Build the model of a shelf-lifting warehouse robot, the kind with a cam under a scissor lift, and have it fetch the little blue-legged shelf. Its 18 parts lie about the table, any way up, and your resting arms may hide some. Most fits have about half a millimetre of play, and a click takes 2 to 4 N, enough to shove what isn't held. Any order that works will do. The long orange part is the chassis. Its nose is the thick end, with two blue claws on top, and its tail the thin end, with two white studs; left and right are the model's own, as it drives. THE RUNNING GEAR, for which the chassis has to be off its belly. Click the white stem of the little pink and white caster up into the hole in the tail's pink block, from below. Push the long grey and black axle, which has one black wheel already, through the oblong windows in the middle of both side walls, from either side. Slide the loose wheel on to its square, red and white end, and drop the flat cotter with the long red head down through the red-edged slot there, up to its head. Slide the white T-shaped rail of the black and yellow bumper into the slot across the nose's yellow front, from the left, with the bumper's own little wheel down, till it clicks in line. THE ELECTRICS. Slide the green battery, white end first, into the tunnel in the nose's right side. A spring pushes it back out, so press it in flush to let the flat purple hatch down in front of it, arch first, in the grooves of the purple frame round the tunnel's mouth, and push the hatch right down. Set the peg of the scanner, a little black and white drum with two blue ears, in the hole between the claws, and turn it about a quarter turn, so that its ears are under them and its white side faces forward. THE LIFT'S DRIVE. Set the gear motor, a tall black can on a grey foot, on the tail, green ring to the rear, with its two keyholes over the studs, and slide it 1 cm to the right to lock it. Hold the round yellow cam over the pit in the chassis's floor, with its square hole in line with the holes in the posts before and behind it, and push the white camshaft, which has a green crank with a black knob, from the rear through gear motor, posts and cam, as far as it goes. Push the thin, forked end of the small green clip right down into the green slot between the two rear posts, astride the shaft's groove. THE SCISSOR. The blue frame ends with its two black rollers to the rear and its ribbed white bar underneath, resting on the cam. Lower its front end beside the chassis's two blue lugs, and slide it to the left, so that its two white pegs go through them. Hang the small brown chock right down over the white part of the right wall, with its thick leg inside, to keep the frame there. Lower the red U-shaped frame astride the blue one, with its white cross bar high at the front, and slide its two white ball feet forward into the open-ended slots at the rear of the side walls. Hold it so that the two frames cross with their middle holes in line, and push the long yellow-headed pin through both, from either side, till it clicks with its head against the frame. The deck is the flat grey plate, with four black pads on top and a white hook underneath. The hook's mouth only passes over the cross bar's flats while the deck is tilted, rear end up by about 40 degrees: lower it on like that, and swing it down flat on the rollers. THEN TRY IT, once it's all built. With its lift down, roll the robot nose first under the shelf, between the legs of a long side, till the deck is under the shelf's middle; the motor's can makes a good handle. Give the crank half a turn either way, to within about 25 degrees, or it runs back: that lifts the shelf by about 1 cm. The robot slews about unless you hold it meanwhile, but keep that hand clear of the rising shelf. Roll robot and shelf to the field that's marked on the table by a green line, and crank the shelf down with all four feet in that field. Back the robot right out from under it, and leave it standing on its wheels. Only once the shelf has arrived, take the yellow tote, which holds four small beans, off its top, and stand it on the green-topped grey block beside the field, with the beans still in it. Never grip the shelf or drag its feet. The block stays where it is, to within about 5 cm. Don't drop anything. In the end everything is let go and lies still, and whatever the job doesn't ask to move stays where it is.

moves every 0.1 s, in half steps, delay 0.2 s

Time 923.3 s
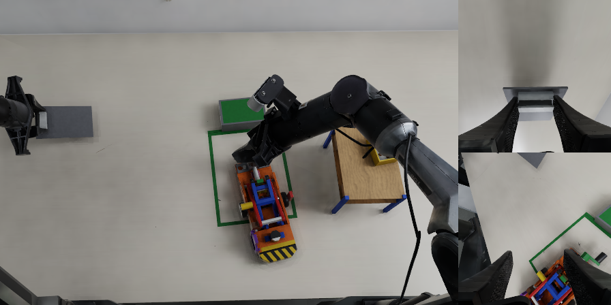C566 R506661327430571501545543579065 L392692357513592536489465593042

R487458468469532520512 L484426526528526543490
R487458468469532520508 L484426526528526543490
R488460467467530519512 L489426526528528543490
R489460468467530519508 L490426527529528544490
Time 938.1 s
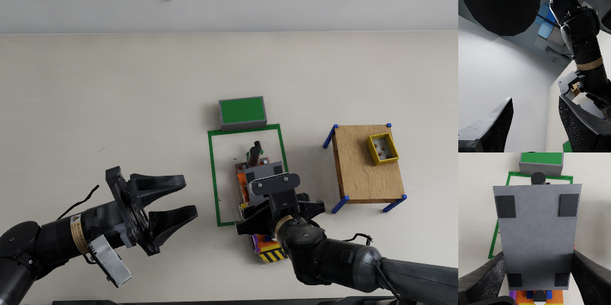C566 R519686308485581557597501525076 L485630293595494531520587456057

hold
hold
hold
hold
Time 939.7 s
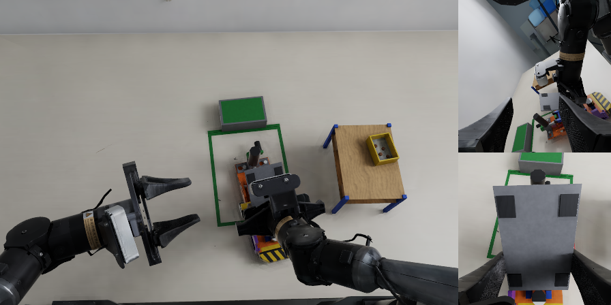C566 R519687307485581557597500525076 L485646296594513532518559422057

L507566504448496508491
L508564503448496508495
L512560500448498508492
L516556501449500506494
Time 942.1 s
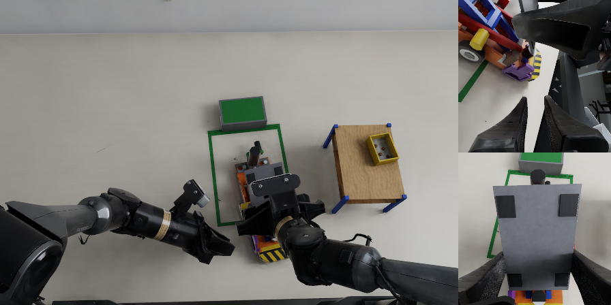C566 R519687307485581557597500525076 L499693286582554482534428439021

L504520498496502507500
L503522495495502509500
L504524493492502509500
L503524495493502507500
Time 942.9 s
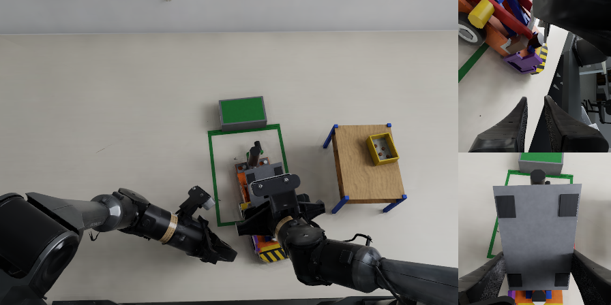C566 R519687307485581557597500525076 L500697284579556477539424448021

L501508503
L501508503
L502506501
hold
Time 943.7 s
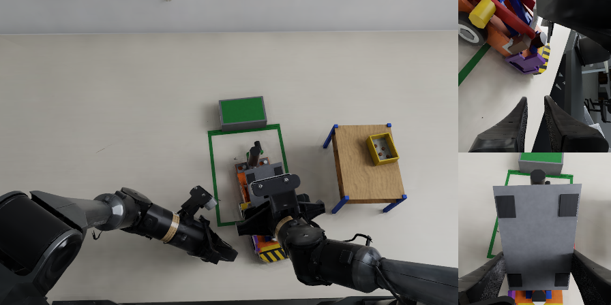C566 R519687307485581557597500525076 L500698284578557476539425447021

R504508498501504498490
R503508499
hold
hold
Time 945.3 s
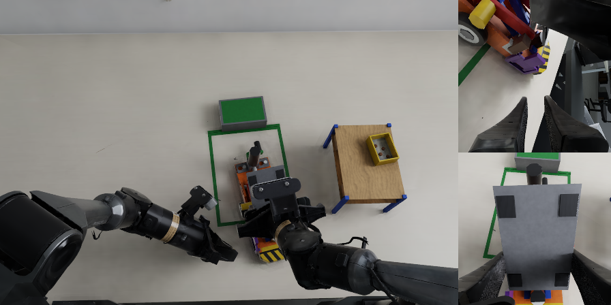C566 R520689307487580558597499523076 L500698284578557476539425447021

R499506497
R501506498
R501506498
R501504498
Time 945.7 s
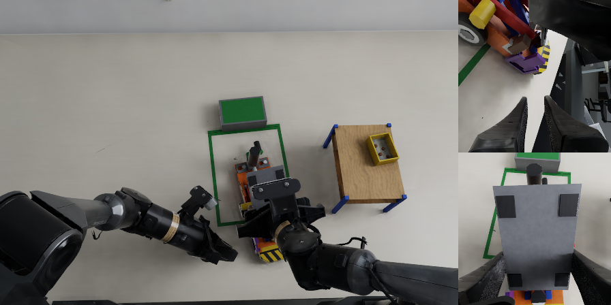C566 R520689307487580559597499523076 L500698284578557476539425447021

hold
hold
hold
R498502499
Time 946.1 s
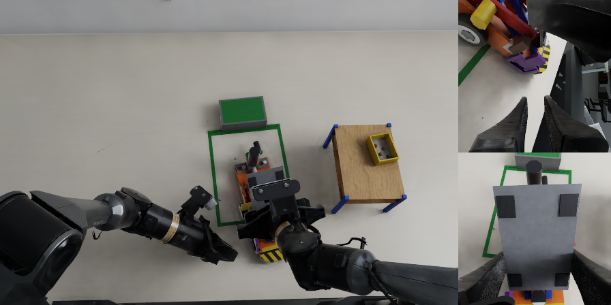C566 R520690307487580558597499524076 L500698284578557476539425447021

R499504497
R499508497
R499510497
R502512497
R502510497
R501508498
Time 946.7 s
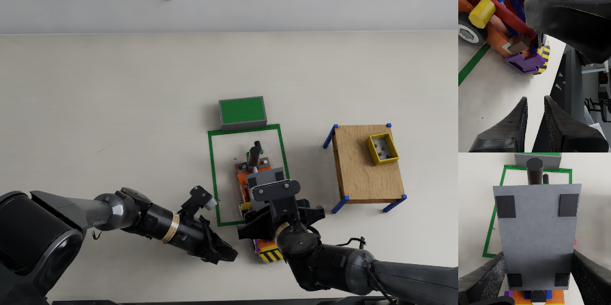C566 R520691306486580558597500523076 L500698284578557476539425447021

R501506498
R501506498
R501506498
R501504498
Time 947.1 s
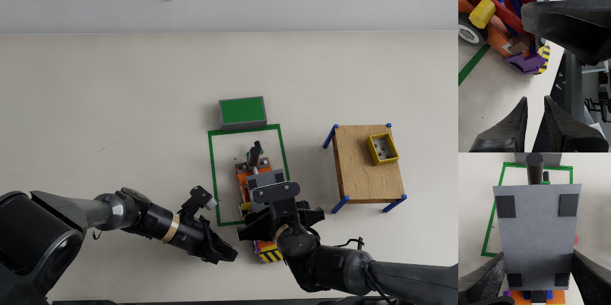C566 R520692306486581558597500523076 L500698284578557476539425447021

hold
hold
hold
R500502500496500500490
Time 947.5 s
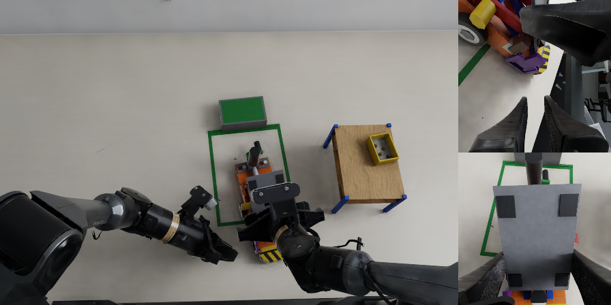C566 R520693306486581558597500523076 L500698284578557476539425447021

R501502503492500497490
R499504502486498496490
R498504503482500496490
R498506503477500495490
R497508505477500495490
R497508505474500496490
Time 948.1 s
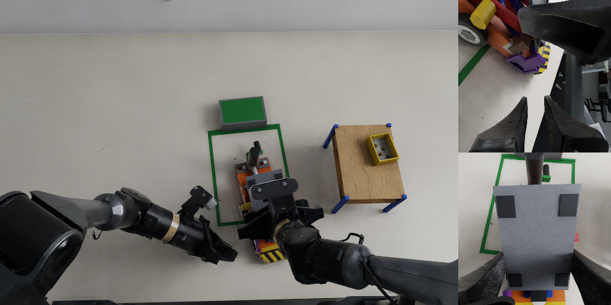C566 R520693306488585552597499524076 L500698284578557476539425447021

R498508503473500495490
R500510504472500492490
R499510502472500492490
R500508500482500496490
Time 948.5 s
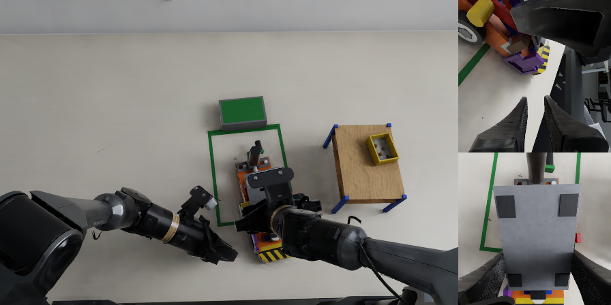C566 R520694307490591540597500524076 L500698284578557476539425447021

R501506498489500498490
R503504499
R503504499
R503504499
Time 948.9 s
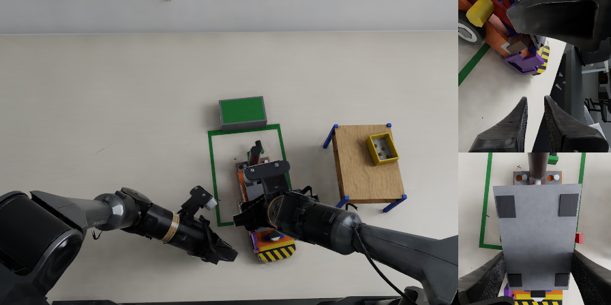C566 R520694307492594532597500524076 L500698284578557476539425447021

R501504498
hold
hold
hold
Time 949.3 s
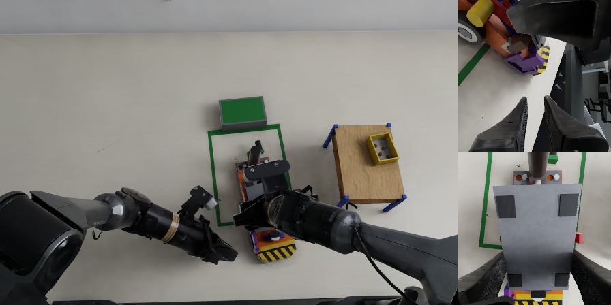C566 R520694307492595531597500524076 L500698284578557476539425447021

hold
hold
R503504499495502497490
R502502501489502495490
R502504501482500496490
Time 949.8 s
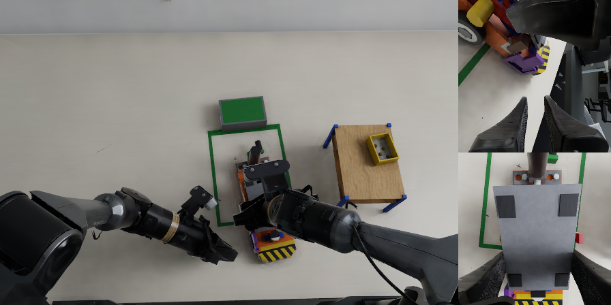C566 R520694307492595531597500524076 L500698284578557476539425447021

R502504501480498495490
R500504500478498494490
R500504500478498494490
R500504500478498494490
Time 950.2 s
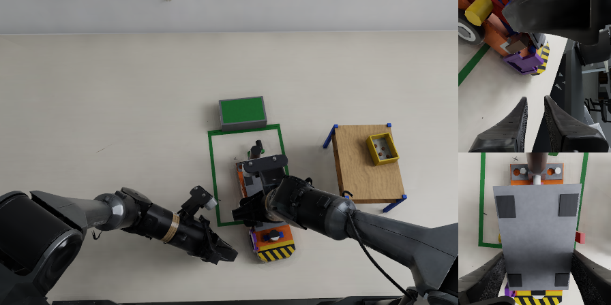C566 R519695308494597522597501522076 L500698284578557476539425447021

R500504500477498495490
R500504500482498496490
R500504500483498497490
R500502500488498497490
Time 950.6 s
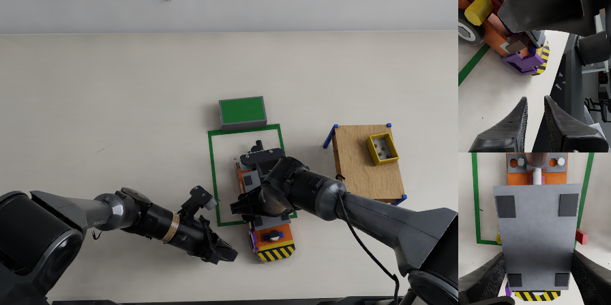C566 R519696308497600509598501522076 L500698284578557476539425447021

R500502500492498497490
hold
hold
hold
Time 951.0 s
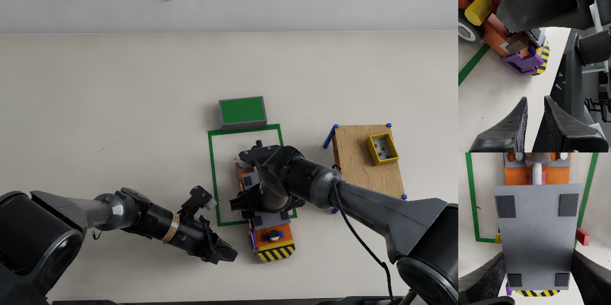C566 R519697308499600502598501522076 L500698284578557476539425447021

hold
R500496500
R498494499500500500490
R498494499500500500516
R500494500500500500516
R500496500500500500514
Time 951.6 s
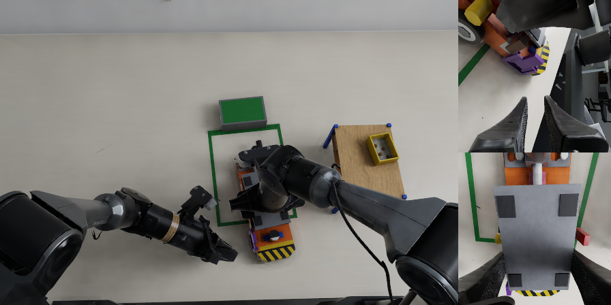C566 R519697308499600501598501522076 L500698284578557476539425447021

R496492502
R496492502
R496492502
R496488502
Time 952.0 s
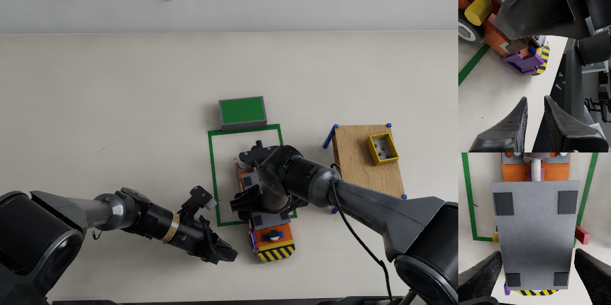C566 R520697307500600500597500522090 L500698284578557476539425447021

R496484502
R499460502
R500440500
R500450500
R500470500
R500490500
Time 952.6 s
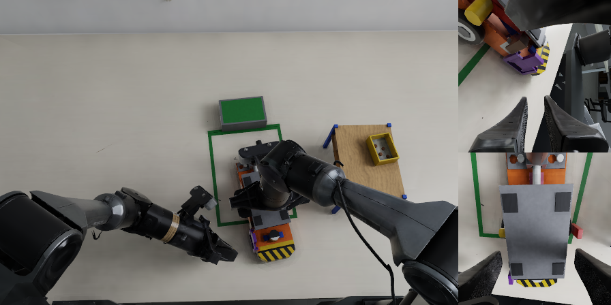C566 R520691308500600501597500522090 L500698284578557476539425447021

R500496500
hold
R499496502
R499496502
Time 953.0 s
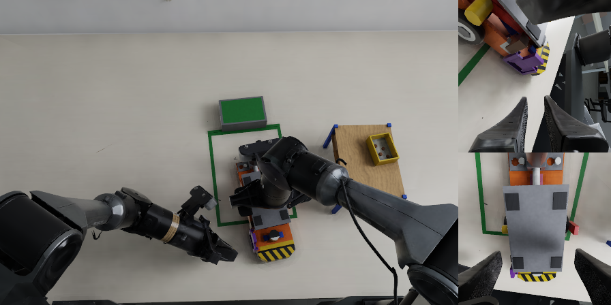C566 R520689308500600501597500522090 L500698284578557476539425447021

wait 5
R496496514503500502500
R492492528506502501500
R487486548512502503477
R487484563517502503477
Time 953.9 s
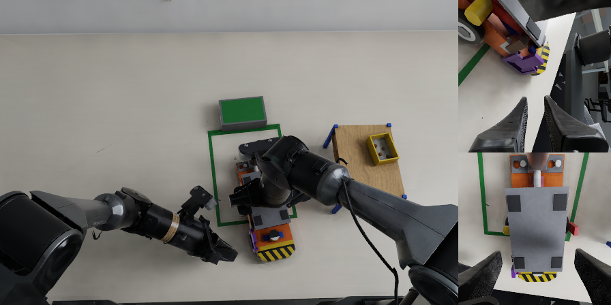C566 R519688309499600502598501522090 L500698284578557476539425447021

R489482575521502501461
R489480578521502501472
R489482575521502501485
R492490559516502501500
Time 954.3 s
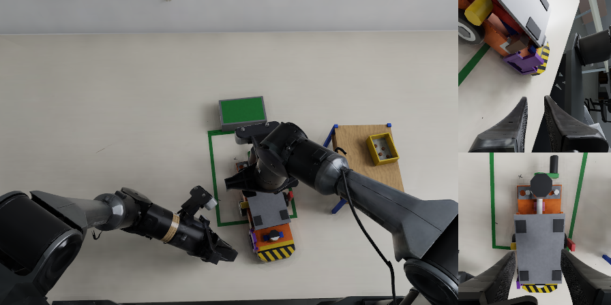C566 R516684317496599510598501522049 L500698284578557476539425447021

R496494549512502500500
R495494542512502500500
R496494540510502499500
R497496536509502501500
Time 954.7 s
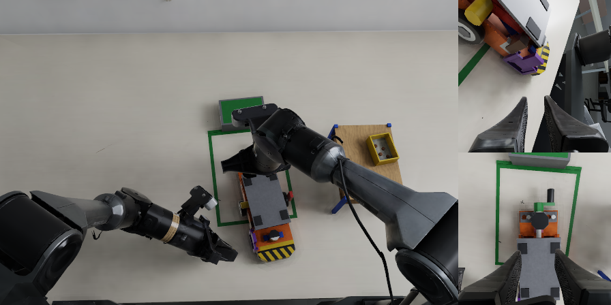C566 R515681326495598518598501521041 L500698284578557476539425447021

R499498532509502501500
R500502526507502500500
R499506525506500499500
R497512524506500499500
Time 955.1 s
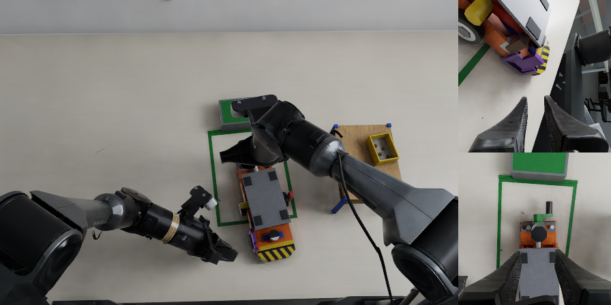C566 R514679330495598521598501521041 L500698284578557476539425447021

R499514525
R498514522504502500500
R500510519
R499508516
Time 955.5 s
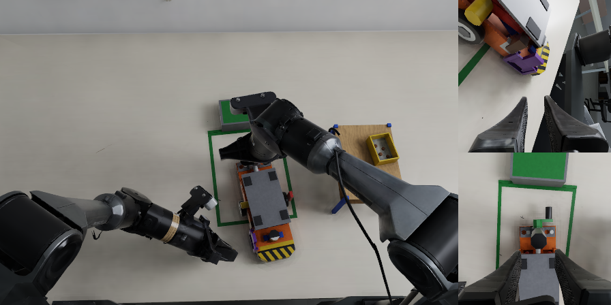C566 R514680332495597523598500521041 L500698284578557476539425447021

R500506512
R500506512
R501506510
R501506510
R499506509
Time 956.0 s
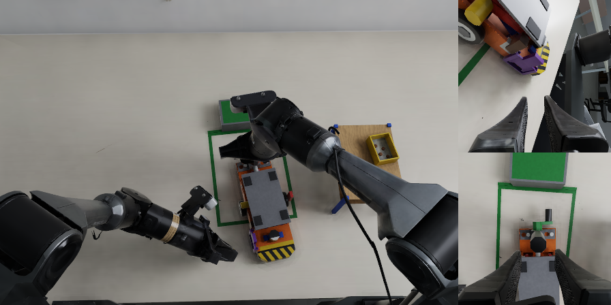C566 R514681333495597523598501520041 L500698284578557476539425447021

R500504504
hold
hold
hold
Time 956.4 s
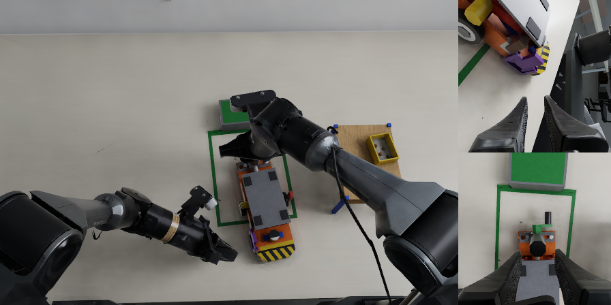C566 R514681334495597524598500520041 L500698284578557476539425447021

hold
R498510503503498499500
R497520505
R499526506
R500524500
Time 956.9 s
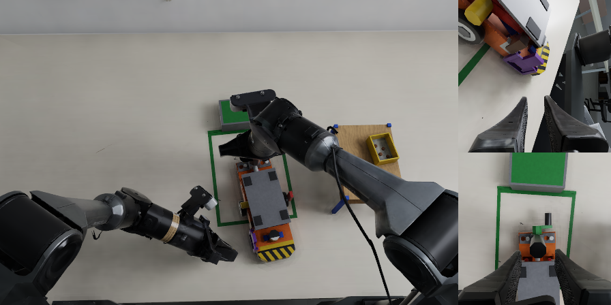C566 R514682335495597525598500520041 L500698284578557476539425447021

R501522498
R503520499
R503522499
R503522499
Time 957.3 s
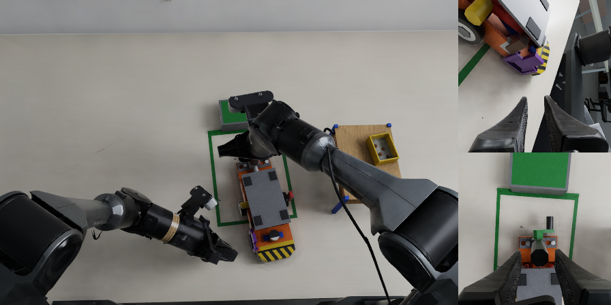C566 R513684336494596526598500521041 L500698284578557476539425447021

R503520499
R504518498
R504514498498500499460
R505510496498500499460
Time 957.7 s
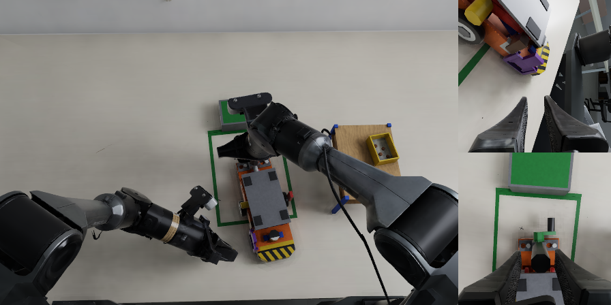C566 R513687337494596526598500521041 L500698284578557476539425447021

R505508496498500499474
R505508496497500498480
R505508496497500498480
R505508496497500498480
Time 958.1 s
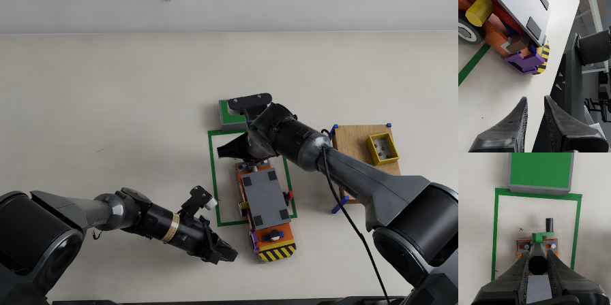C566 R513687337494596526598500521022 L500698284578557477539425447021

R505508496
R503508495
R503506495
R503506495
R503506495
R503506495
R503506495
R503506495
R502504497
R502504497
R502504497
R501504498
R501504498
R501504498
R501504498
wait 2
L492490521502492497500
L482482541503486492500
L471472562505478489500
L463462571506474487500
L470462557506478487500
L466462554506476487500
L459460555507476488500
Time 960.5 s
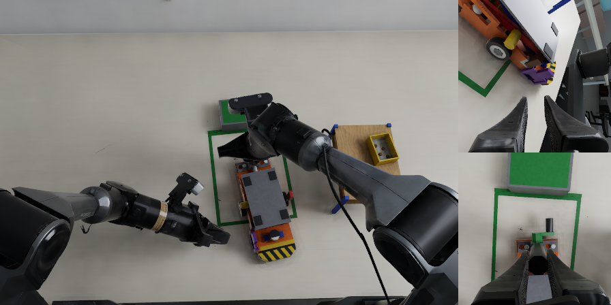C566 R513687337494596526598500521022 L496696294583555487542424450021

L456460560508474486500
R497502498500496500490 L450458561508472486500
R493500500500494500490 L447456559510472487500
R490500501500492500490 L447458555510472487500
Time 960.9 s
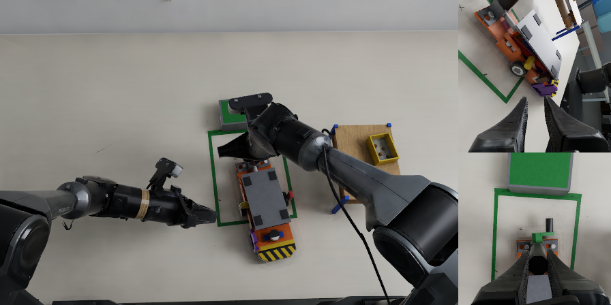C566 R513687337494596526598500521022 L489691303586551500545424454021

R486500503500488500490 L444458552510472487500
R481500505500484500490 L440458552513472487500
R480500506500482500490 L440458548512472488500
R475500506500478500490 L437456545514472490500
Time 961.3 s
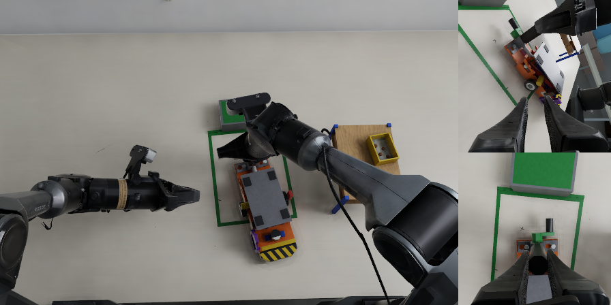C566 R512687337493596526597500525022 L480686313587546516548423458021

R472500506500476500490 L433456543514470490500
R471498505500474500490 L435458540514472490500
R466500505501470498490 L432460538514472490500
R462498505501466498490 L427458535514472490500
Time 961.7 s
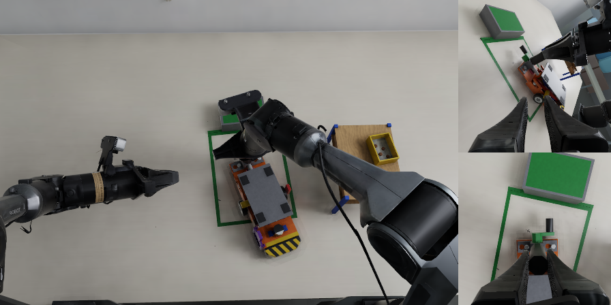C566 R509687338490596525593500536022 L470681321585541532552424461021

R468498502501472498490 L445466525511478493500
R466500498501468498490 L451468519510480495500
R464500494501464498490 L453470515510480495500
R459498491501458498490 L466476509509486494500
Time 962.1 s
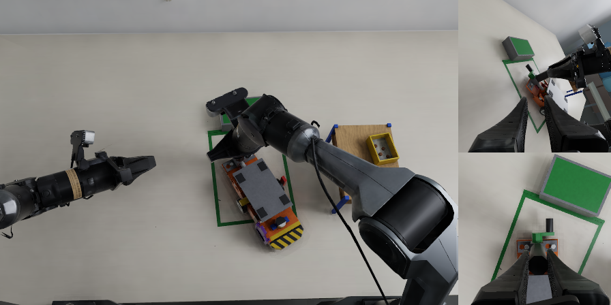C566 R504687339486596523587500549022 L459676327581537546555424464021

R458498488501456498490 L481482505508492495500
R459500482501456498490 L494486501507496497500
R462500479501456498490 L498488499
R464500475499454497490 L499488497
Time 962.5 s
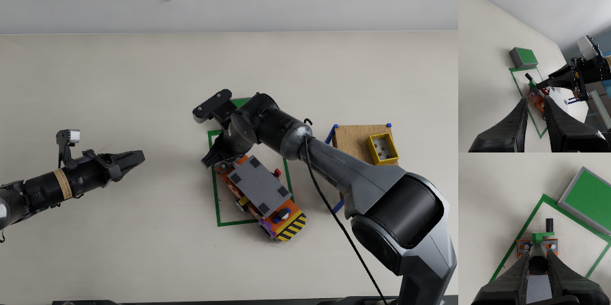C566 R498687338482596520575500566022 L454674328578534552556424466021

R467500473499454497490 L499488497
R470500469500454496490 L500490500
R473500467502454497490 L499494502
R474498465502454497490
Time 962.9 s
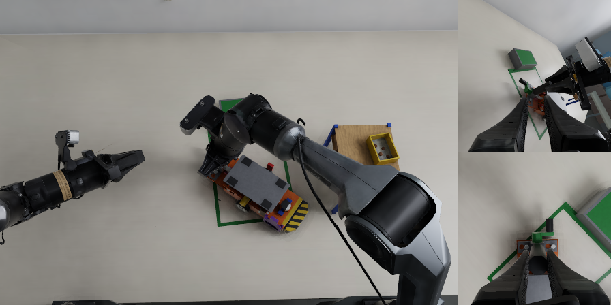C566 R493687335477596515557500582022 L454673328578533553556425465021

R476498466501454498490
R479498466501456498490
R482498465501456498490
R483498463503456499490
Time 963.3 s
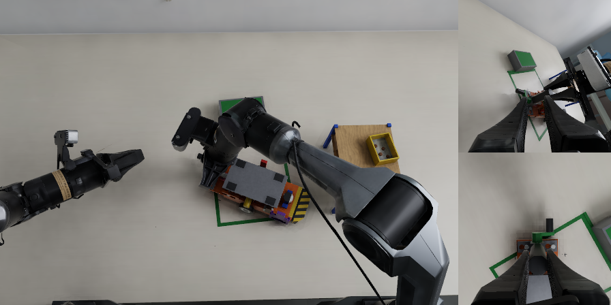C566 R490687330475596510536500593022 L454673328578532553555425465021

R484498462503454499490
R488498462503454499490
R491500461504454498490
R494500461504454498490
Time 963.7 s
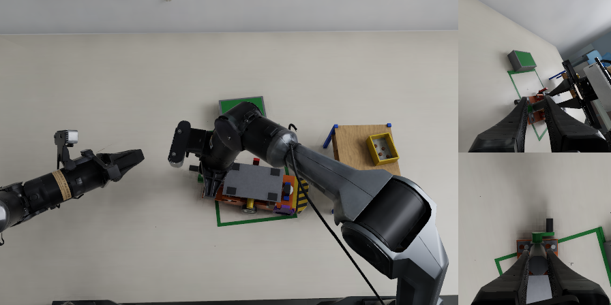C566 R487687325473596504514500599022 L454673328578532553555425465021

R497500458504454498490
R512500465502456497490
R526500469502456497490
R552502485502466497490
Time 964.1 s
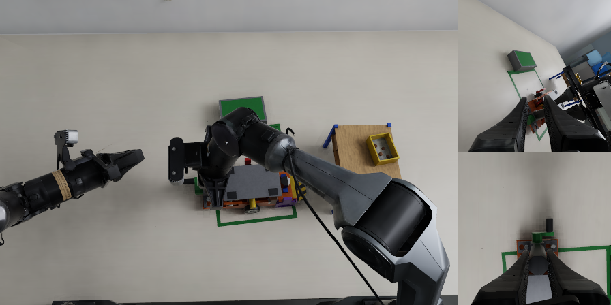C566 R486687319473596498490499600022 L454673328578532553555425465021

R574502501504476498490
R588502521503492499490
R588502533503502499490
R582502542503516499490
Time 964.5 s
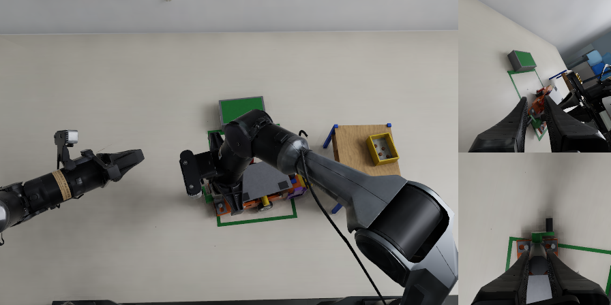C566 R494687316474596493472499596022 L454673328578532553555425465021

R572502543501522498490
R550502533503520499490
R542500531503522499490
R537500528503524499490
